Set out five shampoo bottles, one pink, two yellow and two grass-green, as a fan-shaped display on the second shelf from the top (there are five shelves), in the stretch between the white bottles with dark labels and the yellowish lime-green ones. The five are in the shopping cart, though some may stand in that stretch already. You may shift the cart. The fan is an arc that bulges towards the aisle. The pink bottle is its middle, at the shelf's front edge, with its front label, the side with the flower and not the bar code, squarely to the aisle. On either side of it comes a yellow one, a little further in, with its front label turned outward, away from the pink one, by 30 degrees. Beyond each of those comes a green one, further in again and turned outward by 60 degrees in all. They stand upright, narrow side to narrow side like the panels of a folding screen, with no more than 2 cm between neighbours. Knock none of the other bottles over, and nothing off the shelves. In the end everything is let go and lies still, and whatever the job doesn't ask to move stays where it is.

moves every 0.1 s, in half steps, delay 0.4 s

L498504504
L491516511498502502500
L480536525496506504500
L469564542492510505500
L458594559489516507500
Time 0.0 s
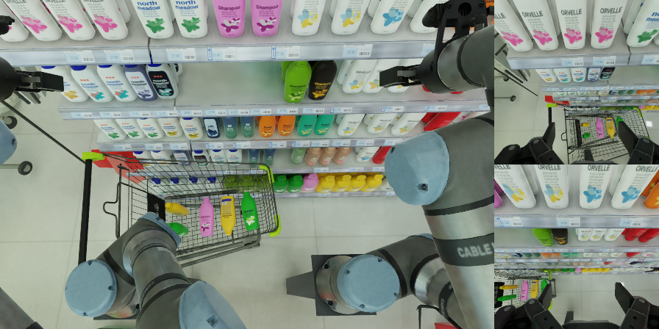C569 R579631350502588547600497501088 L394628346497587549600503501088

L453624575487520509500
L450656587483524511500
L456686593481528513500
L466716596479532515500
L480742591477536515500
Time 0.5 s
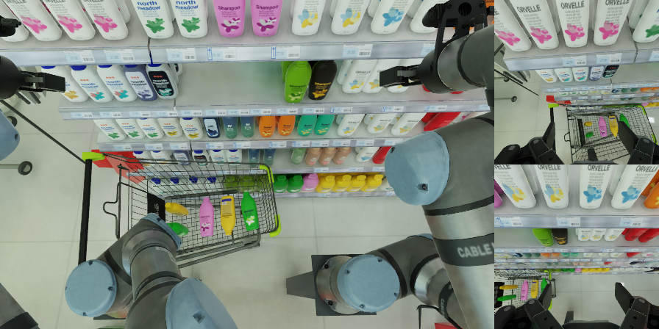C569 R579631350502588547600497501088 L390635351496589546600505498088

L490692567483528513500
L504708558481530513500
L519724547481532515500
L536754536479538517500
L534706524483530515500
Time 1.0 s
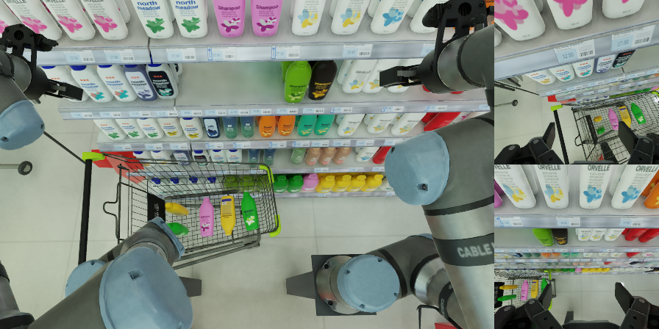C569 R579631350502588547600497501088 L383663365497592538598511482088

L548718507481534515500
L561726490479536517500
L574744469477540519500
L562692470483532515500
L569692450481534517500
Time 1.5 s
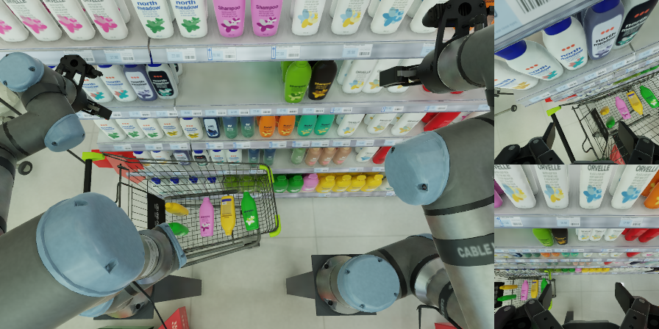C569 R579631350502588547600497501088 L386696372495595529592516465088

L575686433481536517500
L582690413481538519500
L585684395479540519500
L582668383481540519500
L576646379481538519500
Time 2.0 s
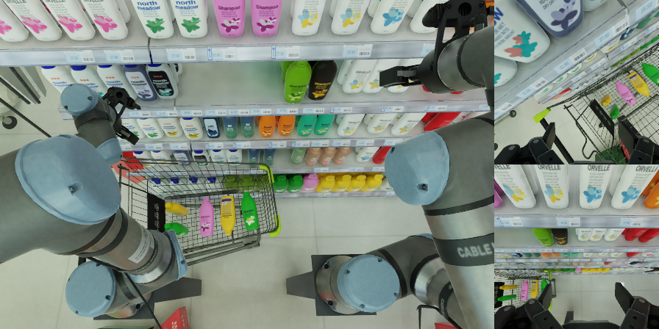C569 R579631350502588547600497501088 L395728369491597521583519448088

L566622380483536517500
L555600389485532517500
L544578403487526513500
L533558420489520511500
L524538441493516508500
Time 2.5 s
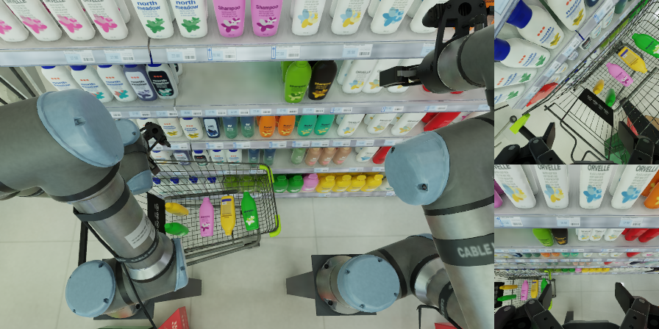C569 R579631350502588547600497501088 L408757352484598512567520429088

L515524461496510506500
L510512477498506504500
L505506488
L502504494
L502502496
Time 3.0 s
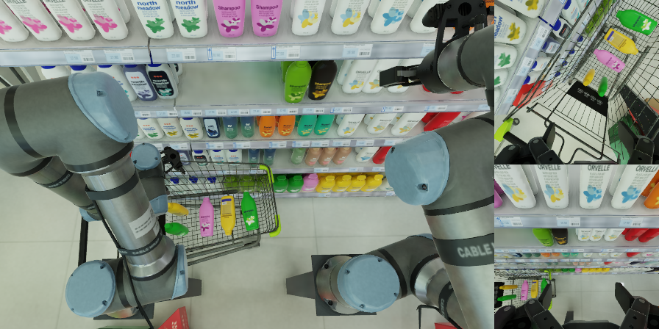C569 R579631350502588547600497501088 L413766341480598509558519421088

hold
L500508502
L495524510496504500500
L489552519492508501500
L480586529488514503500
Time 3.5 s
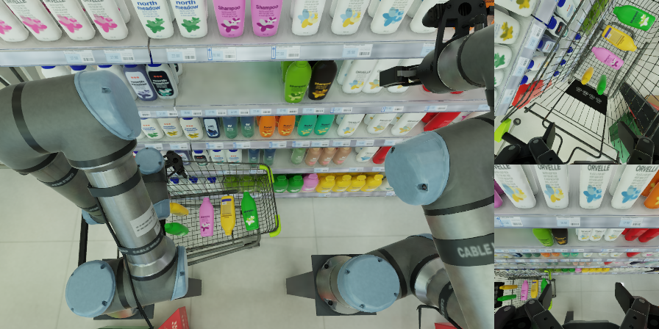C569 R579631350502588547600497501088 L414767338479597509556520420088

L474626534482518507500
L468664532477522509500
L466700524473526508500
L467732508471528508500
L471756486469530508500
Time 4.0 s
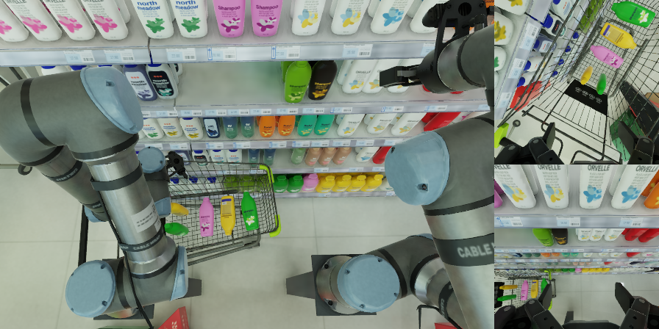C569 R579631350502588547600497501088 L413773340478597507553517417088

L479702481478524507500
L483710459476524506500
L488712439476526506500
L489724419474526506500
L494724403474526504500
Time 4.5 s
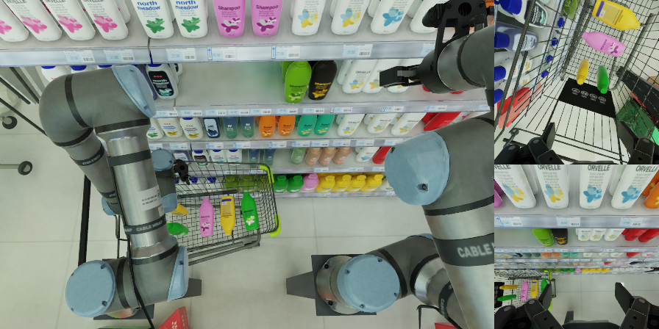C569 R579631350502588547600497501088 L409803343474597496541508409088

L497704398476524504500
L498672402480520503500
L501626422484516501500
L499582448490510501500
L500548470494506500500
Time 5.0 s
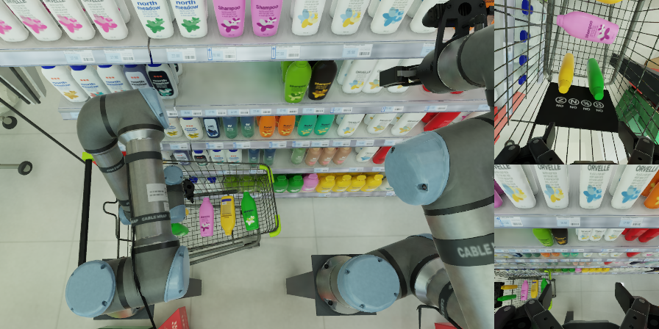C569 R579631350502588547600497501088 L407835334470595487529496404088

L499524486
L498512494
L498506498
hold
hold
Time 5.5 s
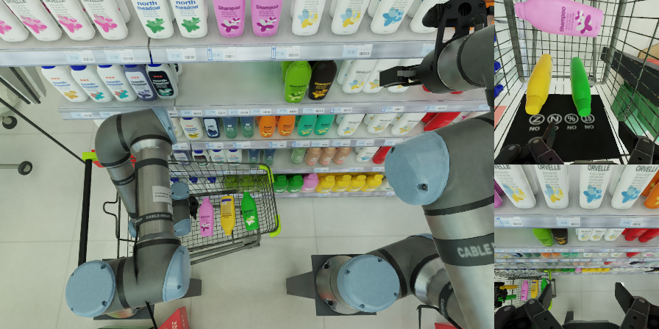C569 R579631350502588547600497501088 L407853323468593482522489403088

hold
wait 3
L498510500500498500486
L494520498500496500486
L490532497500494498486
L488540495500494498490
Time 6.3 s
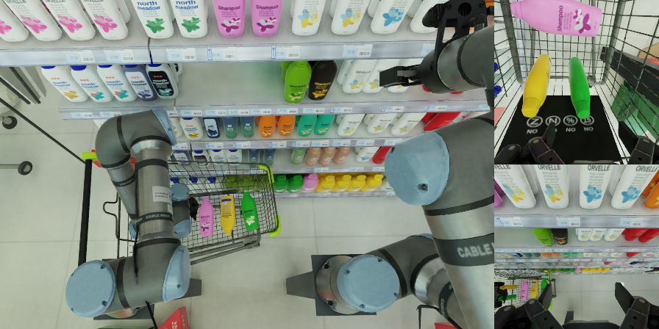C569 R579631350502588547600497501088 L406854322468593482521489403088

L486544493500492496500
L486546493500492496500
L484546493500492496500
L486546493500492496500
L486546493
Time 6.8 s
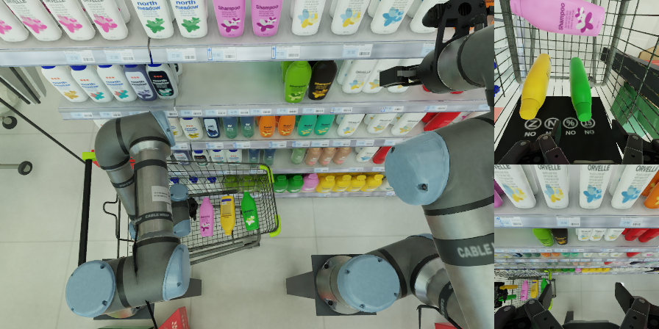C569 R579631350502588547600497501088 L405858322469593482523489403073

L487546491
L487546491
L487546489
L487546489
L487546489
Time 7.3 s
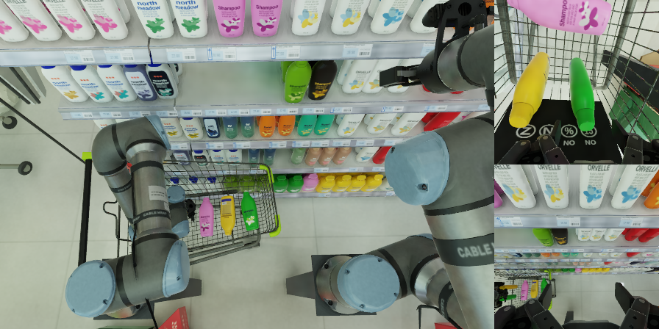C569 R579631350502588547600497501088 L403865321472594481527489404073

L487542491
L490532493
L492522495
L496512496500500502460
L498506498500500502460
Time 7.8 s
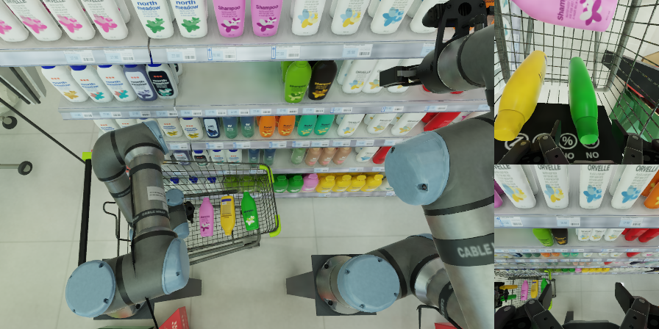C569 R579631350502588547600497501088 L401871320472594481527488405073

L498502498500500500460
hold
L500500500500502500460
L500500500500502500460
L502500500500500500460
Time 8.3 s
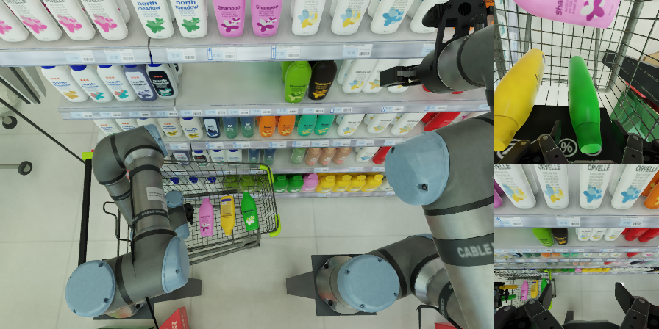C569 R579631350502588547600497501088 L400875319472594481527488405067

L502500500500500500460
L502500500500500500460
hold
hold
hold
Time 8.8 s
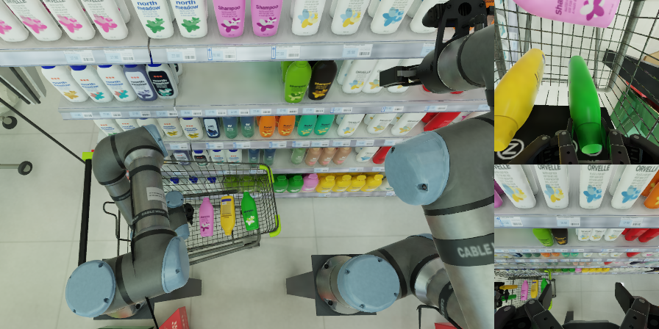C569 R579631350502588547600497501088 L400875319472594481527489404040

hold
L504490500
L506478502
L508466505
L507456509
L509452511
L509450511
L511450513
L511450513
L511450513
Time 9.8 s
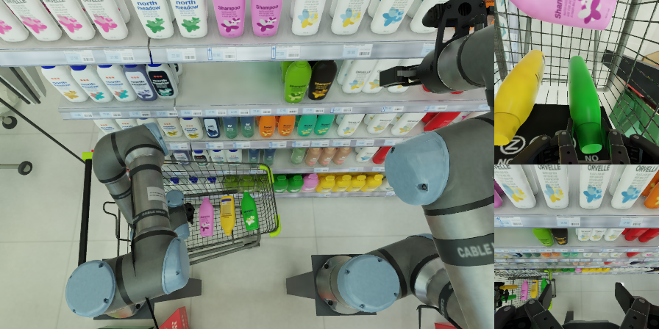C569 R579631350502588547600497501088 L401872319472594481527488404040

L511450513
L513450513
L513450513
L513452513
L513452511
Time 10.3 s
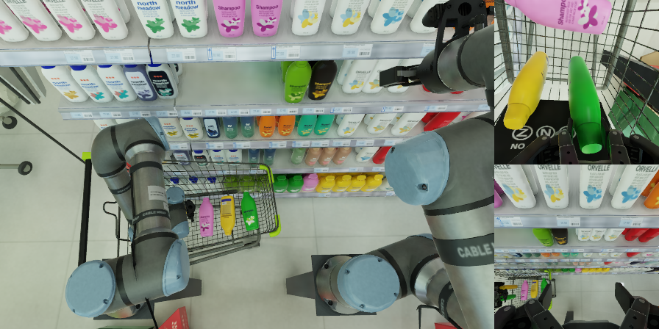C569 R579631350502588547600497501088 L403865321472594481527488404040

L509462509
L506472506
L504482506
L502490504
L500494504
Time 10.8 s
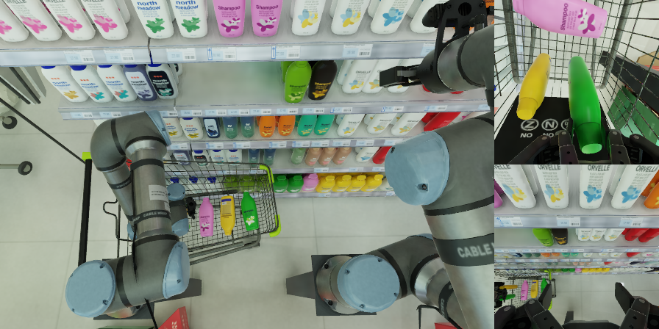C569 R579631350502588547600497501088 L405858322472594481527488404040

L500496504
hold
hold
hold
hold
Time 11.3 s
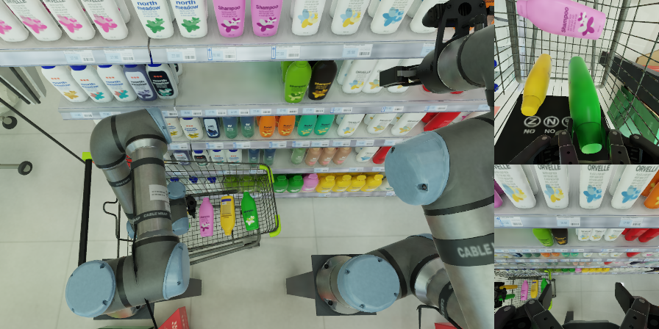C569 R579631350502588547600497501088 L406855323472594481527488404040

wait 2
L502498504500494498490
L505494508502488498490
L511486517502480496490
L514478525504472494490
L522470532505462492490
L526464538507454492490
L531456542507446490490
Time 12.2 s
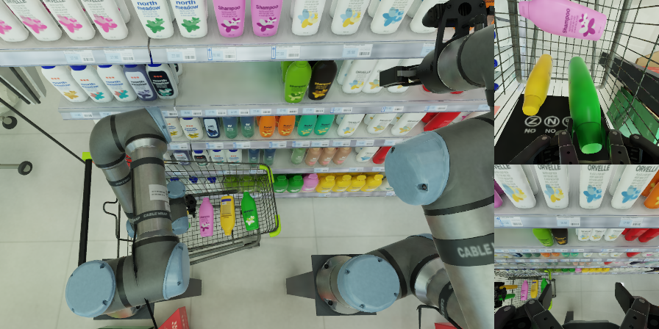C569 R579631350502588547600497501088 L406855323473594480529489405040

L535446546507438490490
L541438549505430488490
L545428551503424488490
L549418551501418488490
L553408552499412488490
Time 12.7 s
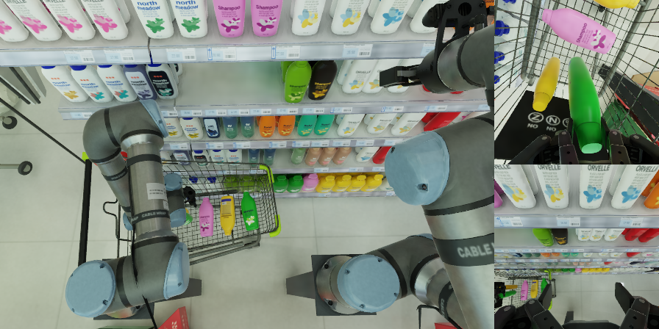C569 R579631350502588547600497501088 L410850328480596478547490412040

L557400550497408488490
L559392548493404488490
L561384544491402487490
L564376540487400487490
L566370536483398489490
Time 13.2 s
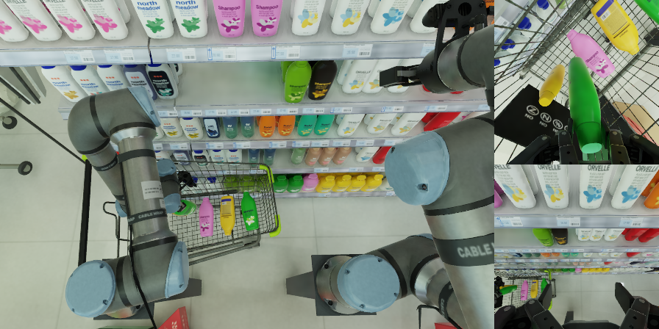C569 R579631350502588547600497501088 L416839336496597475577487437040

L566364532479398489490
L568360531475398490490
L566358526471400490490
L567356522469402490490
L565358518465404490490
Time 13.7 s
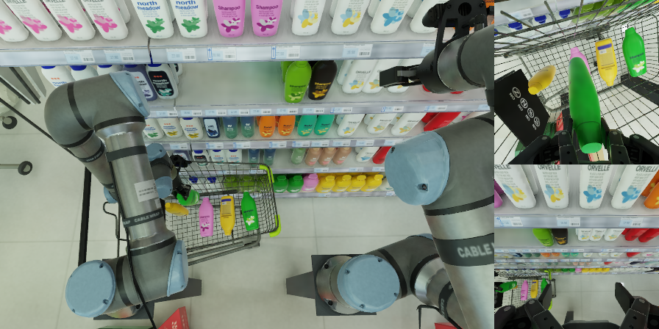C569 R579631350502588547600497501088 L426822343516595473597480484040

L563358514465408490490
L561362510462412492490
L560368508462418492490
L556374506462424492490
L552382503462430492490
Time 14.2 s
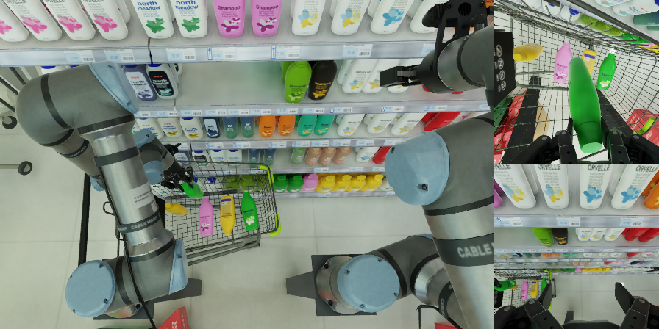C569 R579631350502588547600497501088 L436801347535590473590476537040

L546392503464436492490
L542402501466444494490
L536414500470450494490
L530428500474458494490
L524442500480468497490
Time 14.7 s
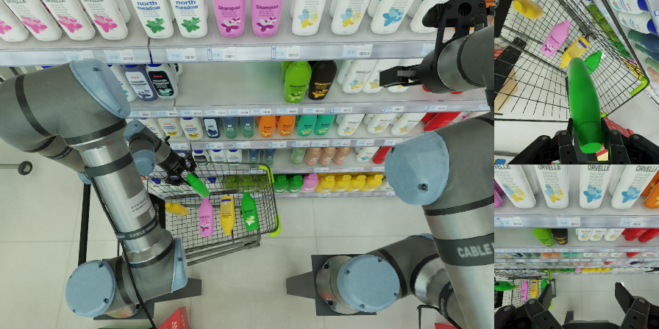C569 R579631350502588547600497501088 L445781348550583474565484574040

L516460499486476497490
L510474499490486497490
L506486498494492500490
L502492500
L502496500
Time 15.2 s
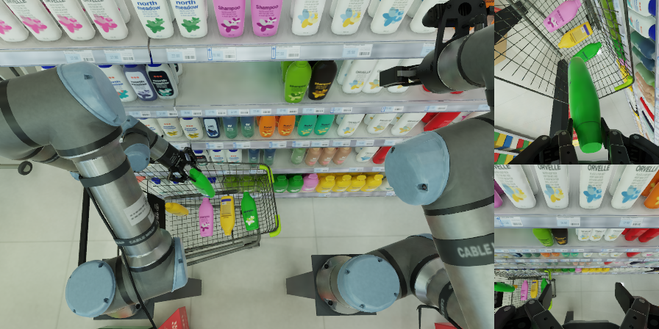C569 R579631350502588547600497501088 L450769348559577476544495590039

hold
R496504504
R483514517500496502500
R462528536502492504500
R436550558501486508500
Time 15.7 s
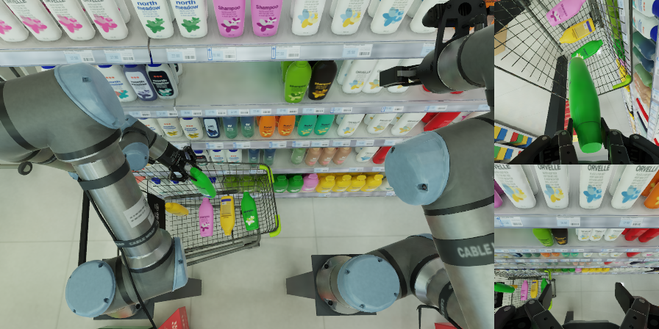C569 R579631350502588547600497501088 L451767348560576476540498592039

R409570576503482510500
R384592591503476514500
R361612597503472516500
R343630598505466518500
R330646589505462520500
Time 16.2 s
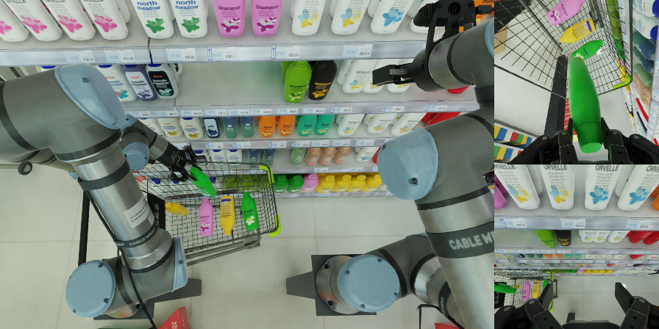C569 R575633354499588548600499504088 L451767348560576476540498592039

R321658576505460520500
R316664558505458522500
R317668536507458522500
R325666515507456522500
R334660493507458522500
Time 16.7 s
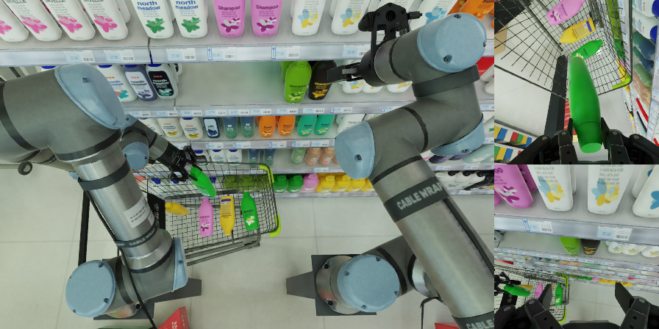C569 R554650368484586548598507519088 L451767348560576476540498592039

R350650472505458522500
R365638457505460520500
R383622446505462518500
R402606441505466516500
R422588443503470514500
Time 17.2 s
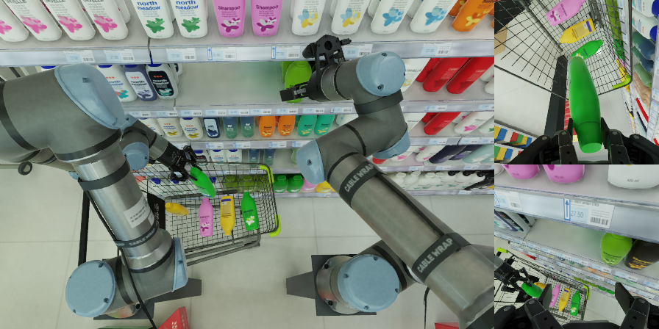C569 R527675374464582545590517541088 L451767348560576476540498592039

R439568450503476512500
R458548461501482508500
R474530474502490506500
R485518483500494504500
R493510491
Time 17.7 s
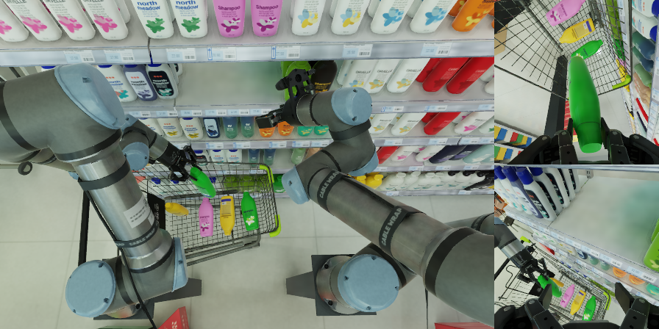C569 R510693367448576539579524557088 L451767348560576476540498592039

R496506496
R498502498
hold
hold
R498502500
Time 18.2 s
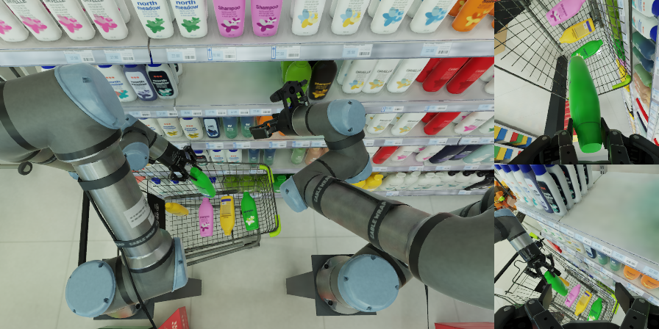C569 R506697363444574536574526562088 L451767348560576476540498592039

R490508505502498500500
R477516513504496500500
R461526521508494501500
R444536530512492501500
R428548535514490503500
R413562538516488503500
R401578538518486505500
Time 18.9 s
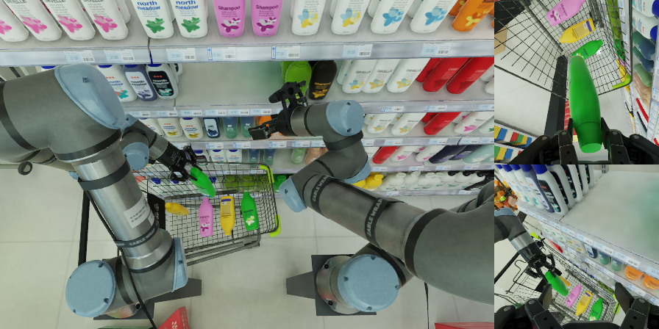C569 R505699363443574536574527562088 L451767348560576476540498592039

R394592533520484505500
R388608525522482507500
R387622515524480508500
R390634503526480508500
R395644487525480510500
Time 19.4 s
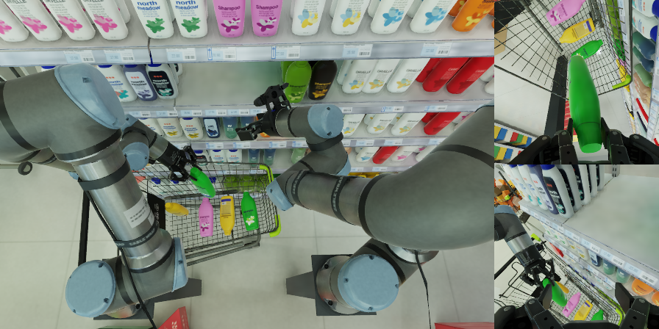C569 R494707368440571537570523568088 L451767348560576476540498592039

R404650472527480510500
R417656456527480510500
R432658441525480512500
R449656428525480512500
R465652418523480512500
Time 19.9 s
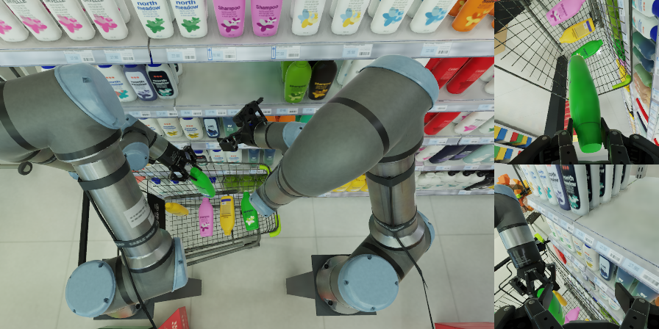C569 R477725370433564539561517577088 L451767348560576476540498592039

R484644409523482512500
R500634404523482512500
R515622401521484511500
R524608403519486511500
R532594408517488511500
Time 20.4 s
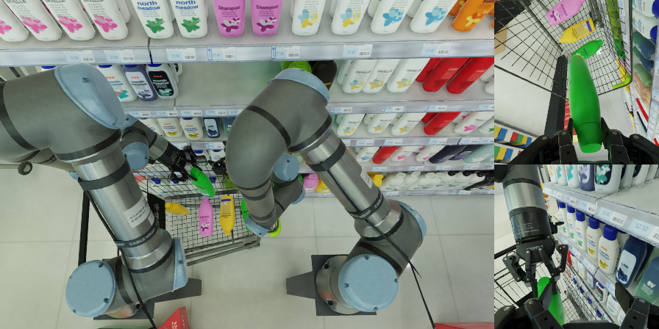C569 R467749361426554539552510585088 L451767348560576476540498592039

R538578416515488509500
R537562428511490509500
R534548442510492507500
R525534460508494505500
R516520475504498502500
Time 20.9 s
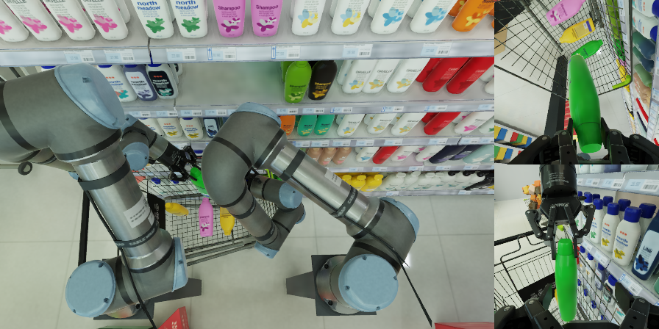C569 R469767347420546538544503590088 L451767348560576476540498592039

R509512487
R504506494
hold
hold
hold
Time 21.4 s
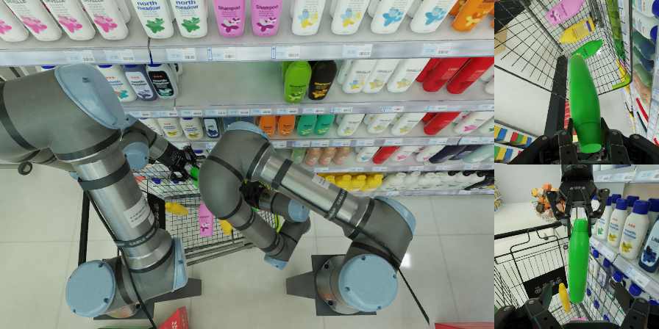C569 R473774338417541537541500591088 L451767348560576476540498592039

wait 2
R490504503500498504492
R480510507500498506492
R471516510497496508492
R465520514497496508490
R463522516497496508500
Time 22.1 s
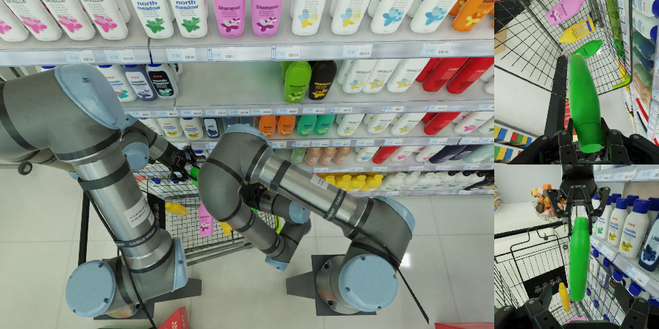C569 R474775338417541537541500591088 L451767348560576476540498592039

R461524515497496508500
R461524515497496510500
R461524513495498510500
R463522514497498508500
R465520514
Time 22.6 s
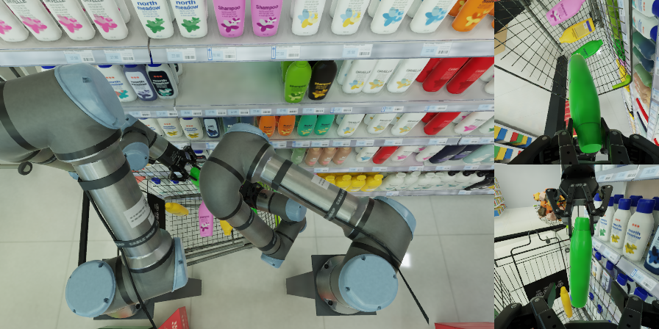C569 R469777339415538536540502592079 L451767348560576476540498592039

R467516512
R469514512
R471512510
R473512508
R477510509
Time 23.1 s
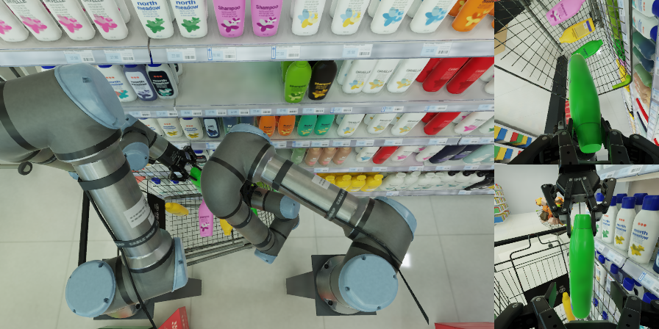C569 R464780342413535534538505592078 L451767348560576476540498592039

R479508509
R482508507
R482506507
R484504507
R486504505
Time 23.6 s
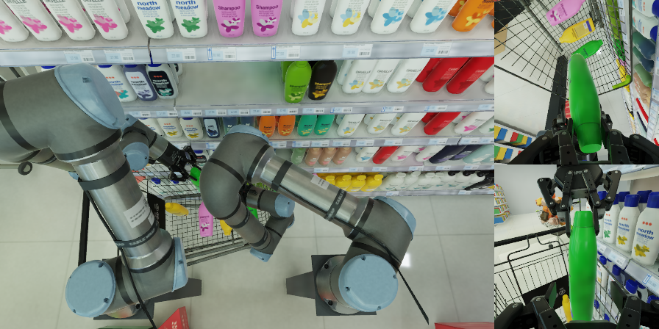C569 R459782343412534534538506592078 L451767348560576476540498592039

R486504505
R488502505
R488502505
R490502503
R490502503
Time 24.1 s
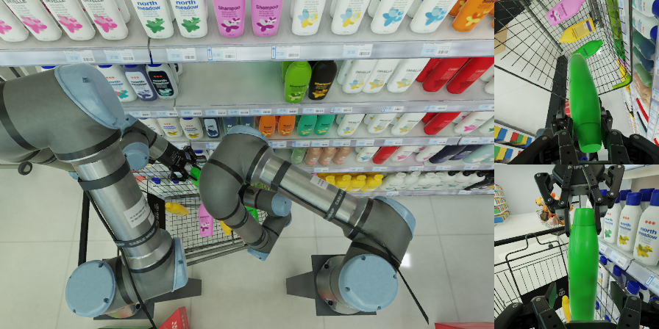C569 R457783344413534534538506592078 L451767348560576476540498592039

R492500503
R492500503
R492500503
R492500503
R492502503
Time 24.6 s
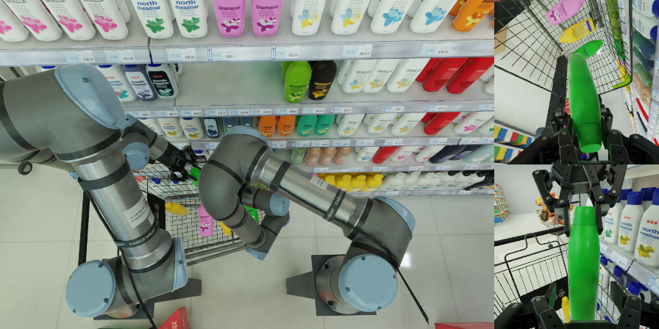C569 R455784345413534534538506592078 L451767348560576476540498592039

R492502503
R492502503
R492502503
R492500503
R494500502498500500460
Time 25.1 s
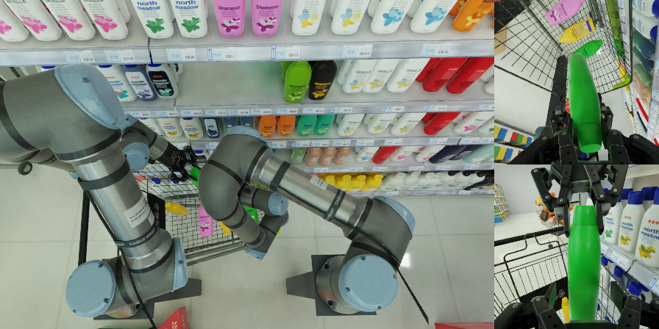C569 R454784345413534534538506592078 L451767348560576476540498592039

R496500502498500500460
R498498502498500500460
hold
R498498500500498502460
R500498500500498502460
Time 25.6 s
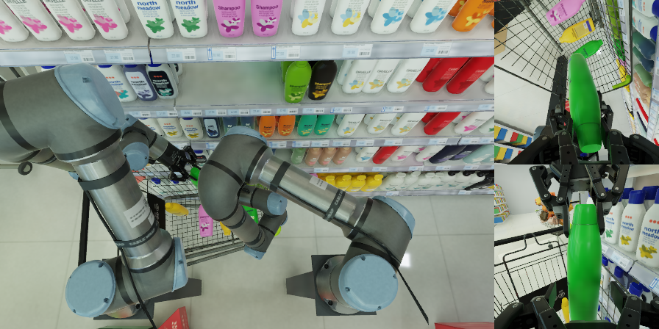C569 R454785345413535534538506592078 L451767348560576476540498592039

R498498500500498502460
R498498500500500500460
R498498500502500500460
hold
hold
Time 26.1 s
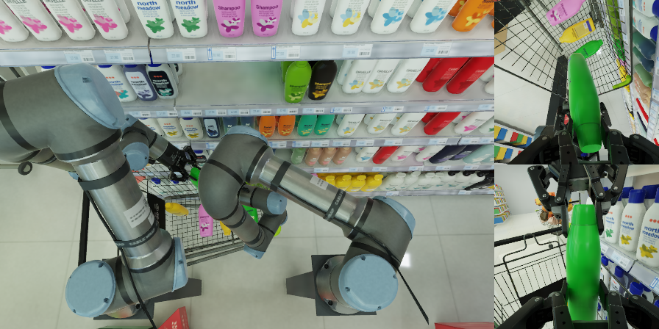C569 R453785346412535534538507592045 L451767348560576476540498592039

hold
hold
hold
hold
hold
hold
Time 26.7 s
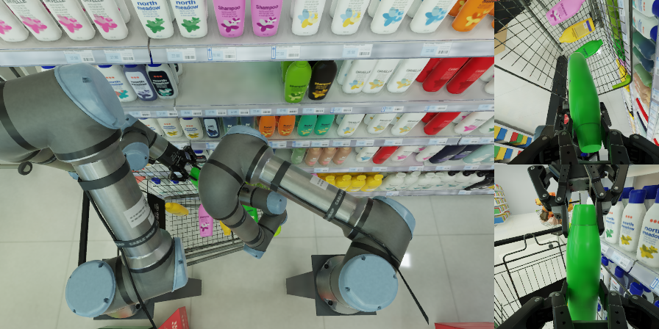C569 R453785346412535534538506592045 L451767348560576476540498592039

L500500500500500500514
L500500500500500500514
L500500500500500500514
L500500500500500500514
L500500500500500500514
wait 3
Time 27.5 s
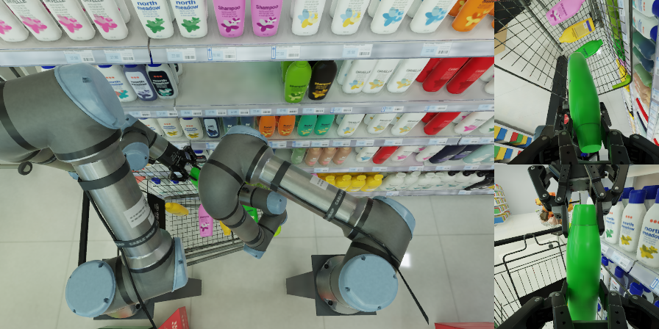C569 R453784346412534534538506592045 L451767348560576476540498592047

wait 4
L492490503
L486482505
L477472509
L473466512
L471464512
L469462512
L469462512
L469462514
